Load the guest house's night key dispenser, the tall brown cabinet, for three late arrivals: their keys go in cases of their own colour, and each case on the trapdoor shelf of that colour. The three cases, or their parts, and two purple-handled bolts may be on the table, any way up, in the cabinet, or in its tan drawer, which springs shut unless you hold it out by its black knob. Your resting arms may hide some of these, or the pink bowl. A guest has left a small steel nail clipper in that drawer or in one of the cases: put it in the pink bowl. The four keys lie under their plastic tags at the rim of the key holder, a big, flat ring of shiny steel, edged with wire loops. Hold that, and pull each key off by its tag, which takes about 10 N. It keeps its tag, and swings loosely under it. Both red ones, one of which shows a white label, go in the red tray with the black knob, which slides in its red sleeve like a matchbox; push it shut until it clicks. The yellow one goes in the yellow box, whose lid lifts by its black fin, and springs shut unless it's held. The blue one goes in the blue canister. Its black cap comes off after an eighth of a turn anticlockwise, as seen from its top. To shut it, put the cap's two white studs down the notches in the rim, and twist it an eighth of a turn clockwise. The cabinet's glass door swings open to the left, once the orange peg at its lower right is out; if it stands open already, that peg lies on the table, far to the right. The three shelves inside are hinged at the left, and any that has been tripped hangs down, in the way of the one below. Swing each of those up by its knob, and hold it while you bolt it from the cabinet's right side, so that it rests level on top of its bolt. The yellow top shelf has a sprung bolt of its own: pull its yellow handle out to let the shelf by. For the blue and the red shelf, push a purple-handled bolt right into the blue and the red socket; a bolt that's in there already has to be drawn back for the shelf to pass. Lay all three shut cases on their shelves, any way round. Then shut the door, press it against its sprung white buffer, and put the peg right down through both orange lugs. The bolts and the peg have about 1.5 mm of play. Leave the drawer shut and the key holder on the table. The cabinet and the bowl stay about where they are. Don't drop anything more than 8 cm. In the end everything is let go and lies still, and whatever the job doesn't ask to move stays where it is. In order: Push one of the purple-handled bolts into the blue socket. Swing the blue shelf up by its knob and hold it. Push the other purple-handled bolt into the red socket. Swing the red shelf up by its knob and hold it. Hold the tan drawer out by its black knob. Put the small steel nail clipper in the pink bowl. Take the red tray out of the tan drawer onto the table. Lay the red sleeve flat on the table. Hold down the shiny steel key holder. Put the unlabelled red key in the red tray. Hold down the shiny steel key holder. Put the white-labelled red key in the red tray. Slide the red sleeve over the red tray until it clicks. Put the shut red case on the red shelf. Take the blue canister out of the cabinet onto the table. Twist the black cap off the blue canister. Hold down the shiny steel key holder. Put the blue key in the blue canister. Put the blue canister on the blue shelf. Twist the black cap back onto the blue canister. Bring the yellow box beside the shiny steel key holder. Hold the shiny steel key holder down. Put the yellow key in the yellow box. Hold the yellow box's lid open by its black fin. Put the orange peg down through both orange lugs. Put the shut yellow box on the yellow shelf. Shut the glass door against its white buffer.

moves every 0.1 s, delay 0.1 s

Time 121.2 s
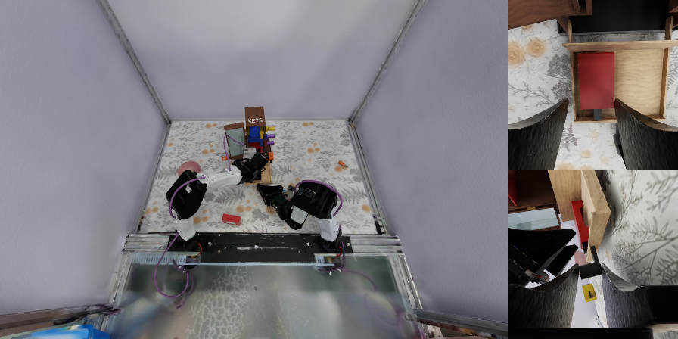C559 R503729364461528588511596474033 L489726380497575566600501504062

R499502499 L504491509508496499500
R499502499 L504490510508496499500
R499502499 L504490509508496500500
R499502499 L503491508507496500500
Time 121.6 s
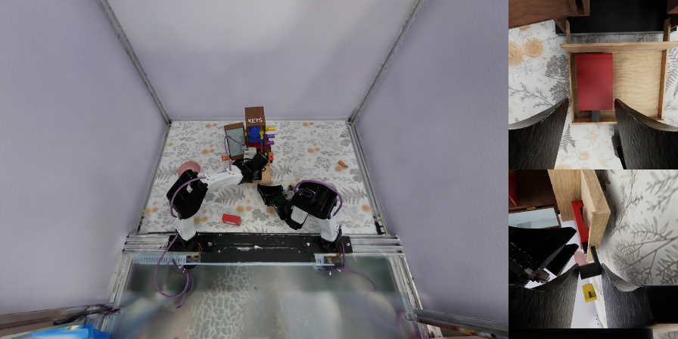C559 R503729364461528588511596474033 L490726381497575567600500504062

R499502499 L503491508507496500500
R499502499 L503491508507496500500
R499502499 L503491508507496500500
R499502499 L503491508507496500500
R499502499 L503491508507496500500
R499502499 L503491508507496500500
R499502499 L503492508507496500500
R499502499 L502493507505497500500
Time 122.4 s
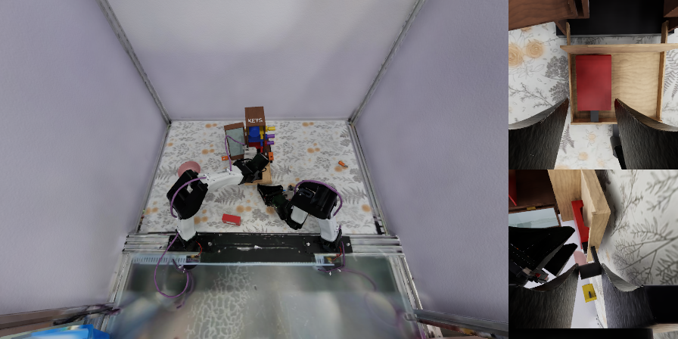C559 R503729364461528588511596474033 L490725381496573568600500505062

R499502499 L499497505503498500500
R499502499 L498499503
R499502499 L499500502
R499502499 L499500502
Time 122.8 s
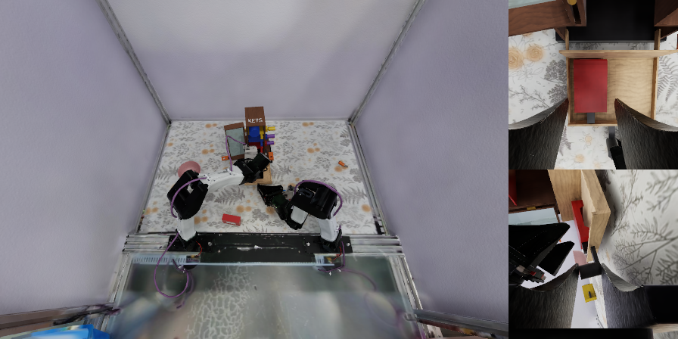C559 R503729364461528588511596474033 L491723382496571570600500506062

R499502499 L498500502
R499502499 L499500502
R499502499 L499500501
R499502499 L498500502
R499502499 L499500502
R499502499 L498500502
R499502499 L499500501
R499502499 L499500501
R499502499 L498500501
R499502499 L498500502
R499502499 L498500502
R499502499
R499502499 L499500501
R499502499 L499500501
R499502499
R499502499
R499502499
R499502499 L497507499500499501500
R499502499 L496513498499499502500
R499502499 L495517496499499503500
R499502499 L494516495498499503500
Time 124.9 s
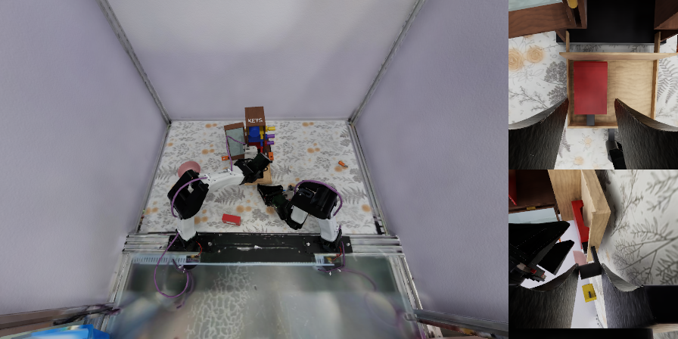C559 R503729364461528588511596474033 L491724383495570571600500507062

R499502499 L495517495499499503500
R499502499 L494517495
R499502499 L495517495
R499502499 L494516494498500502500
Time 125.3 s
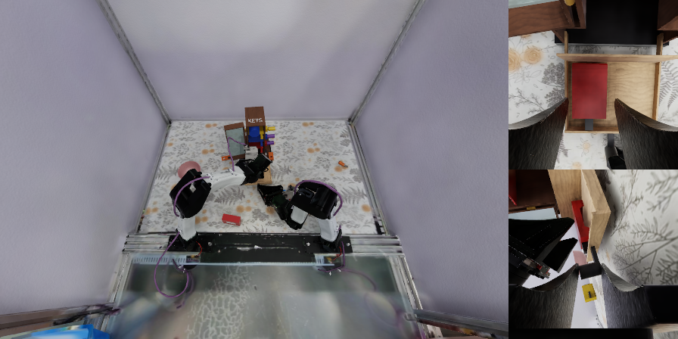C559 R503729364461528588511596474033 L491726384494570572600500508062

R499502499 L493513494498500502500
R499502499 L495511495
R499502499 L498510497499500501500
R499502499 L498511497
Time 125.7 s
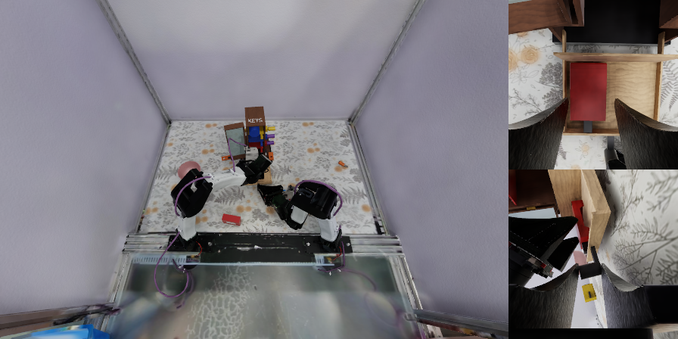C559 R503729364461528588511596474033 L492727384494569572600500508062

R499502499 L499512498
R499502499 L498510497
R499502499 L497509496
R499502499 L497507496
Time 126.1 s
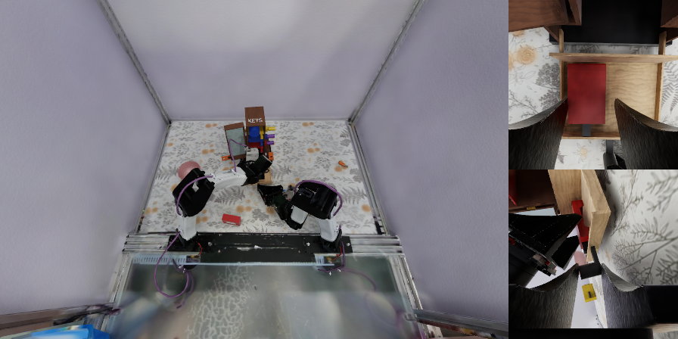C559 R503729364461528588511596474033 L492729384494569572600500508062

R499502499 L496506496
R499502499 L496506496
R499502499 L496506496
R499502499 L496506496
R499502499 L496506496
R499502499 L496506496
R499502499 L496506496
R499502499 L496506496
R499502499 L496506496
R499502499 L496505496
R499502499 L498503497
R499502499 L499501499
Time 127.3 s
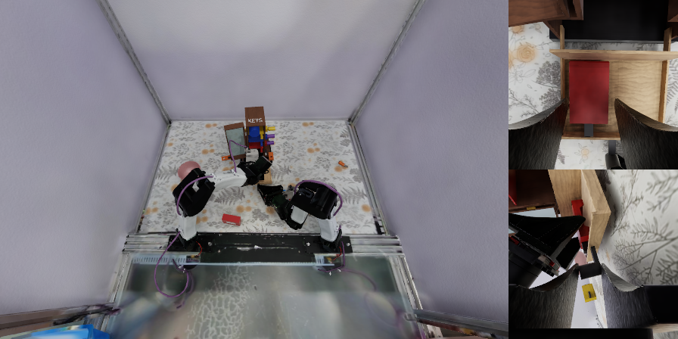C559 R503729364461528588511596474033 L492730383494570571600501508062

R499502499
R499502499
R499502499 L499500500500500500460
R499502499 L499500500500500500460
R499502499 L499500499500500500460
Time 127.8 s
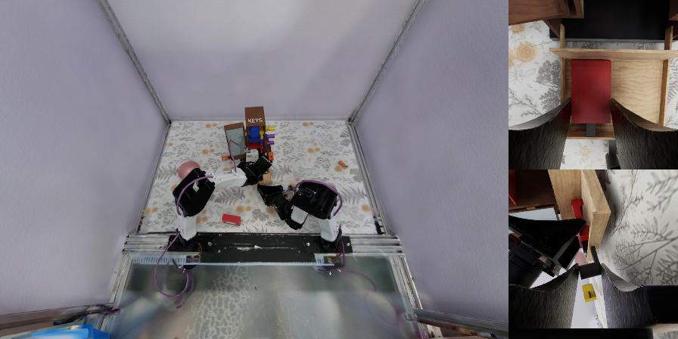C559 R503729364461528588511596474033 L492730383494570571600501508050

R499502499 L500501499500500500460
R499502499 L500501499500500500460
R499502499 L499501499500500500460
R499502499 L499501500
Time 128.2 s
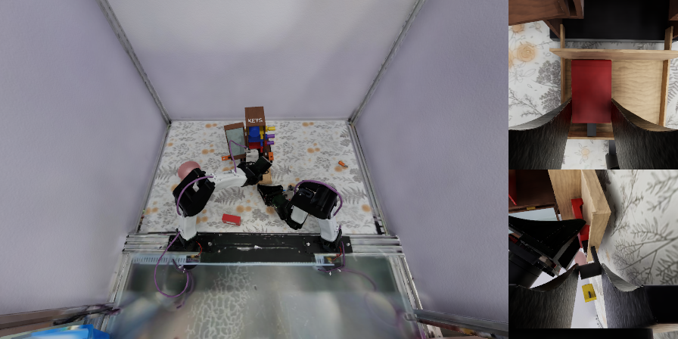C559 R503729364461528588511596474033 L492730383493570571600501508049

R499502499
R499502499 L501489501500500499490
R499502499 L503478501501500498490
R499502499 L502468497
R499502499 L502459493500500499490
R499502499 L502447489
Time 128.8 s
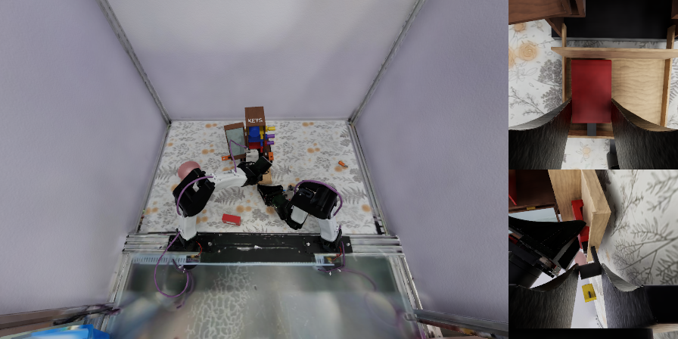C559 R503729364461528588511596474033 L491730383492570571600502509049

R499502499 L503438487
R499502499 L502448487
R499502499 L499462492
R499502499 L497477497
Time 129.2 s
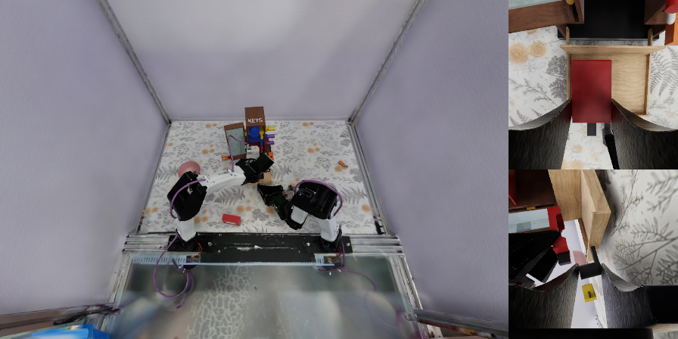C559 R503729364461528588511596474033 L493718379494570571600501507049

R499502499 L496483500
R499502499 L498483502
R499502499 L499482503
R499502499 L500482503
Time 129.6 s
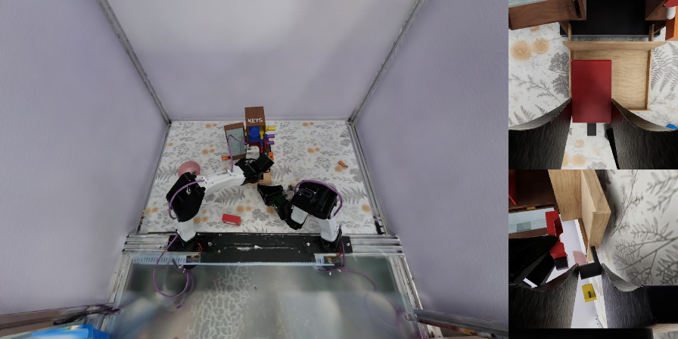C559 R503729364461528588511596474033 L492718378493571570600502507049

R499502499 L500482503
R499502499 L500482503
R499502499 L500482503
R499502499 L500482503
R499502499 L500482503
R499502499 L500482503
R499502499 L501483504502500498490
